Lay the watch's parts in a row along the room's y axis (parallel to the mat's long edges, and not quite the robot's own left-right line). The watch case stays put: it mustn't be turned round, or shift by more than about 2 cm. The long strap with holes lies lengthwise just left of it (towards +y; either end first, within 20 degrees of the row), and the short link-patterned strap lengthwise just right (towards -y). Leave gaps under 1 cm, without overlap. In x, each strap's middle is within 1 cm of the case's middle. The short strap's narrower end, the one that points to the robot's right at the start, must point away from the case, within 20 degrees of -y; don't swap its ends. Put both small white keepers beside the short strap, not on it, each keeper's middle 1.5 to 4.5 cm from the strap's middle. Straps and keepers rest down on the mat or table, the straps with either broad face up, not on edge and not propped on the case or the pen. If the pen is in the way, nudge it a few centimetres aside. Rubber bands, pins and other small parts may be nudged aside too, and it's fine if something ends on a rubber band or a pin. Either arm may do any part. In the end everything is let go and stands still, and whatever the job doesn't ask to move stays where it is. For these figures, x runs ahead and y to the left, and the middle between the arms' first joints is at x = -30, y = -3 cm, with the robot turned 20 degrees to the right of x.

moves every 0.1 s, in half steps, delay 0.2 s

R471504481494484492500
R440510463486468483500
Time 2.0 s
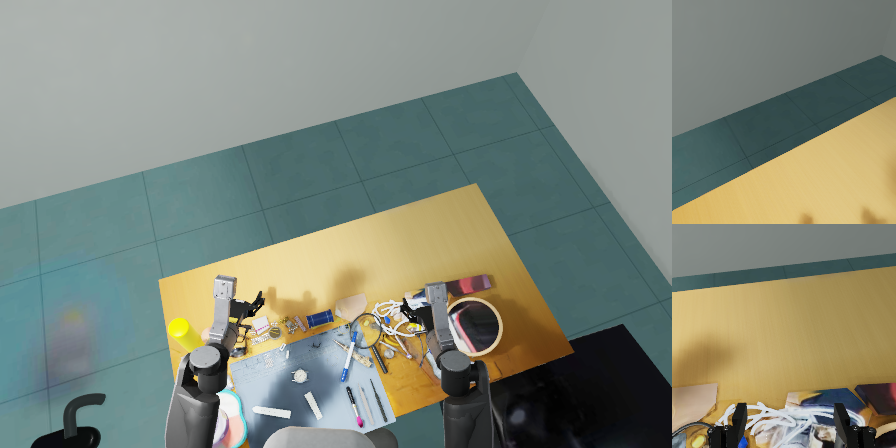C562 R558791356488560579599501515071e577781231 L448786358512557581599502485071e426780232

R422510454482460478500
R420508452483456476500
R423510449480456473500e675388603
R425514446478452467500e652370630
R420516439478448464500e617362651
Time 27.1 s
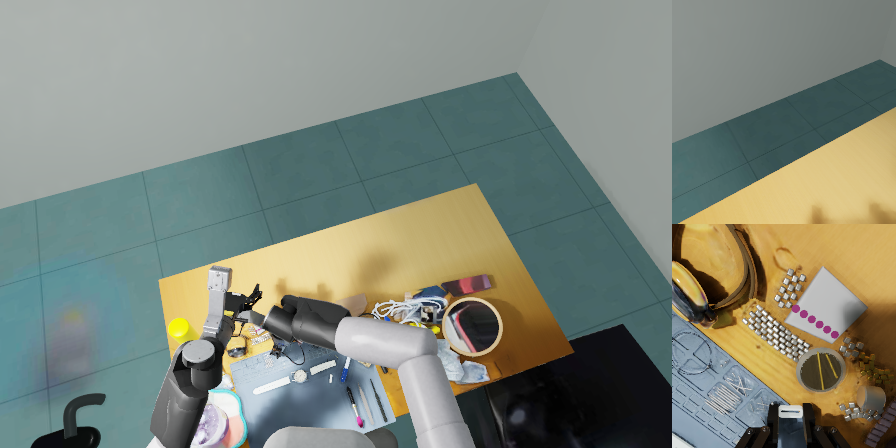C562 R469831334494600503548500588018e539728307 L448773358512557581599502485071e412775241

hold
hold
hold
hold
hold
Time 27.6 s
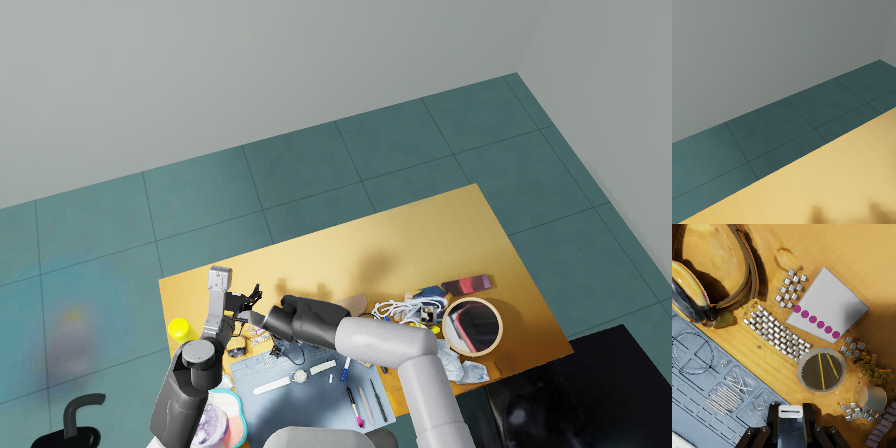C562 R469831334494600503548500588018e541727307 L448773358512557581599502485071e412775241

R502484501
R500468500
R522458479
R544456459
R576472436
R592486420
R598498415
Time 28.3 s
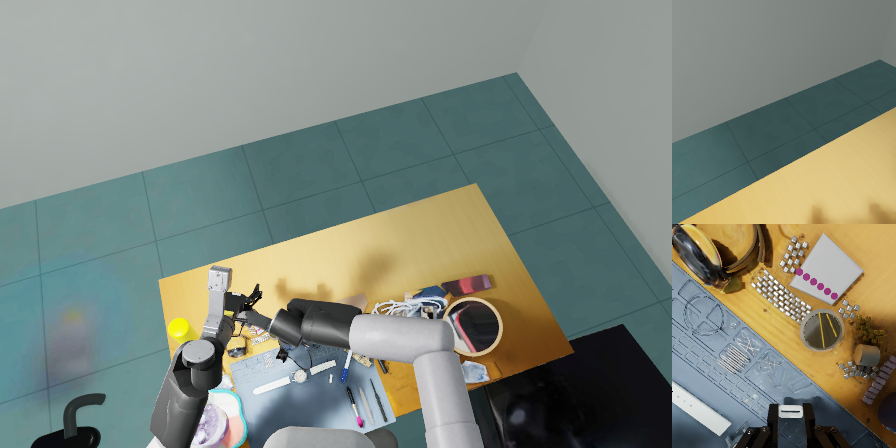C562 R478823327494600504549500587018e552723309 L448773358512557581599502485071e412775241

R592500420
R563514446
R538528467
R514534483
R505534488
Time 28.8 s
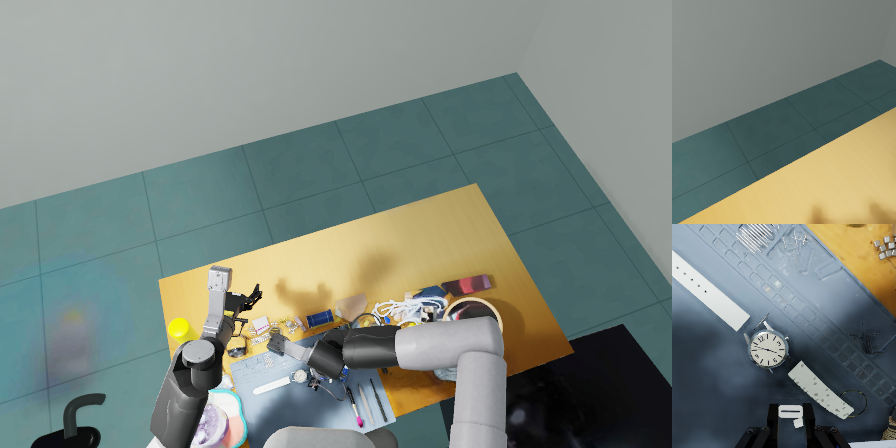C562 R496826313494600504549499587018e570721308 L448773358512557581599502485071e412775241

R499526494
R499518494
R498510496
R497504497
R495502496
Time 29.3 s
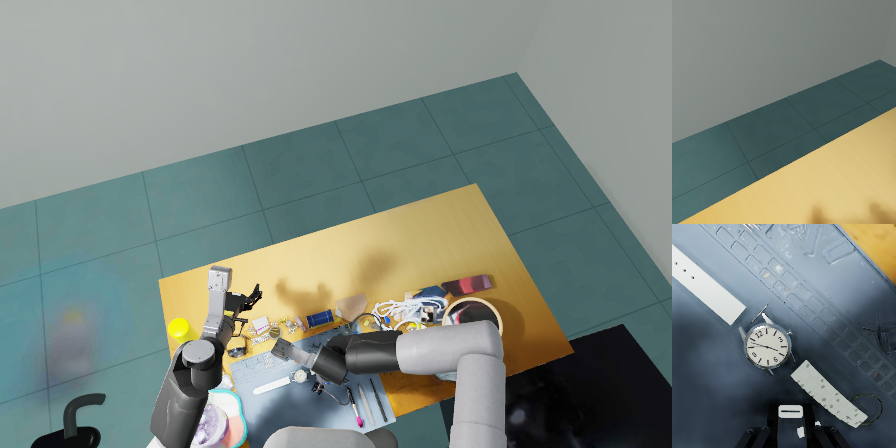C562 R497831312494600503549500587018e571725308 L448773358512557581599502485071e412775241

R497500497
R497500497
R497500497
R497500497
R497500497
R497500497
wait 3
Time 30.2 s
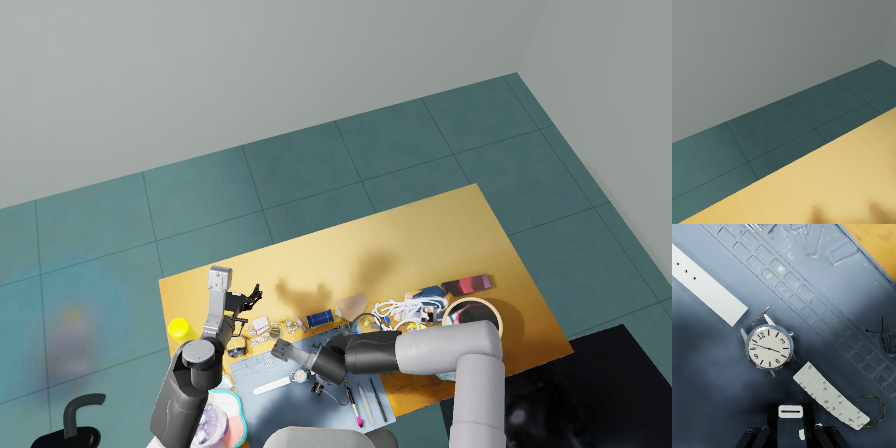C562 R497831311494600503548500587018e570725308 L448773358512557581599502485071e412775241

R500500500500500500514
R500500500500500500510
R501484498500500500507
R500468500
R499440502
R496422505
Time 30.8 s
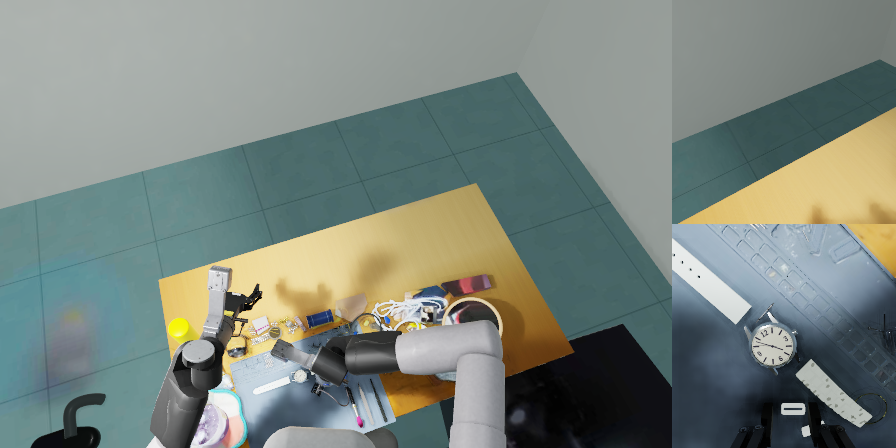C562 R497829311494600502548501587028e571722308 L448773358512557581599502485071e412775241

R491408505503500500522
R489402504504500501522
R486418504504498501525
R491436505503498500513
R496466505502500501507
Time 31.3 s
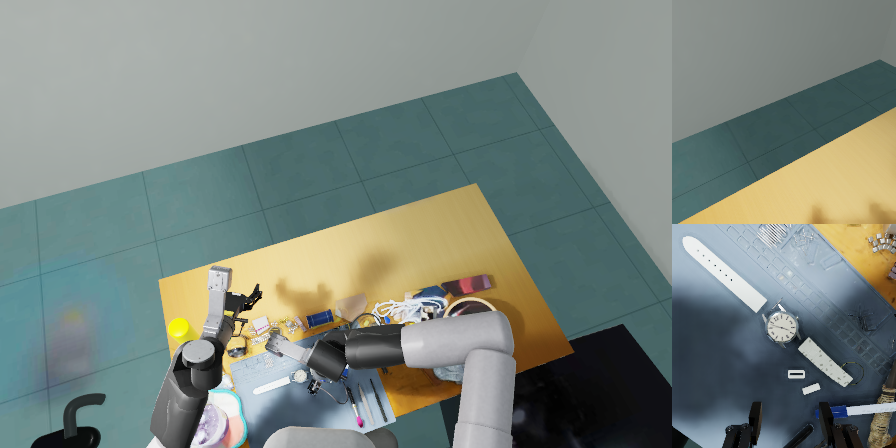C562 R495809310494600503549500587052e572712309 L448773358512557581599502485071e412775241

R497486503
hold
hold
hold
hold
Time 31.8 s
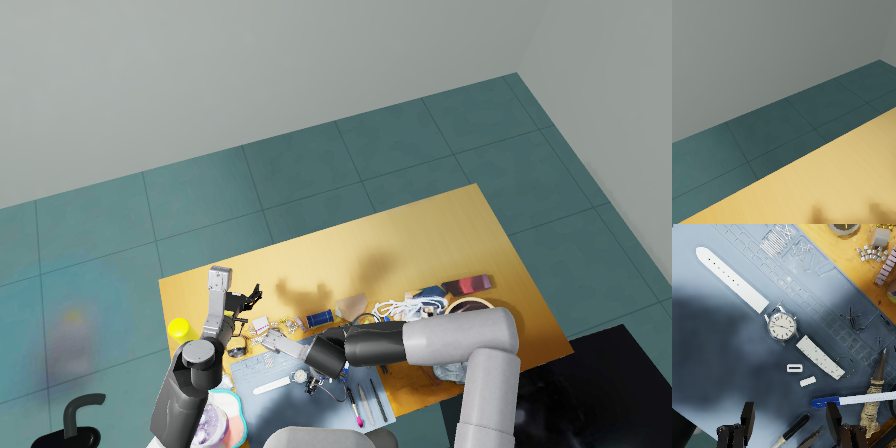C562 R494805310494600503549500587058e572708309 L448773358512557581599502485071e412775241

hold
hold
hold
hold
hold
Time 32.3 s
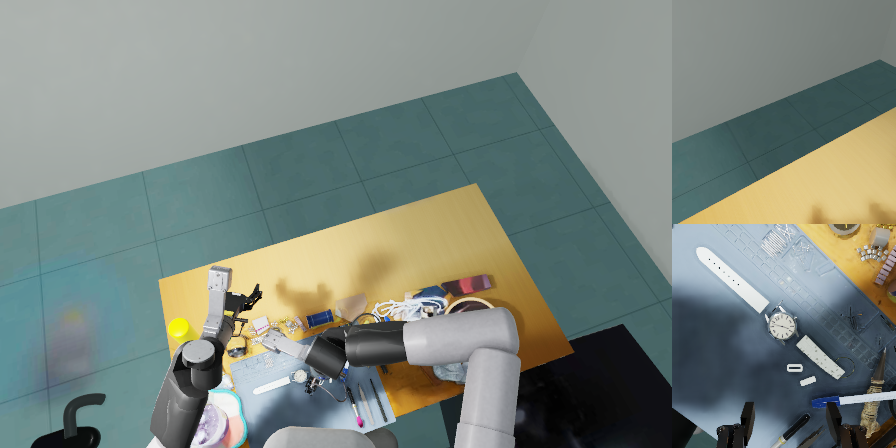C562 R494805310494600503549500587058e572708309 L448773358512557581599502485071e412775241

hold
hold
hold
hold
hold
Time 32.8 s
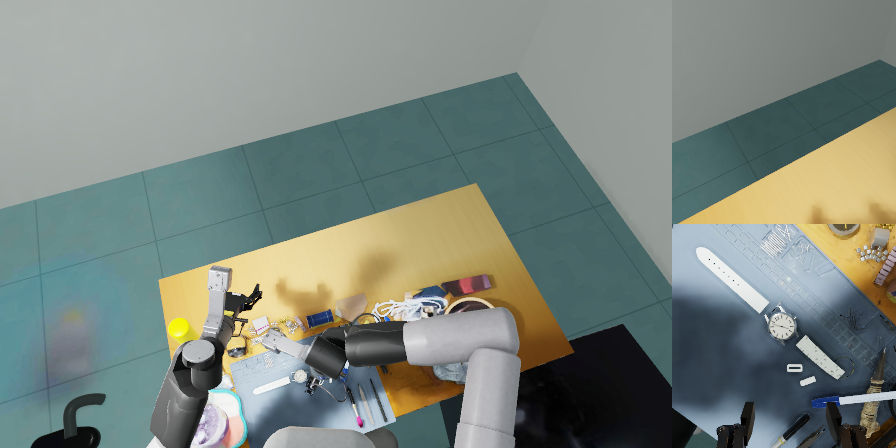C562 R494805310494600504549500587058e572708309 L448773358512557581599502485071e412775241

done
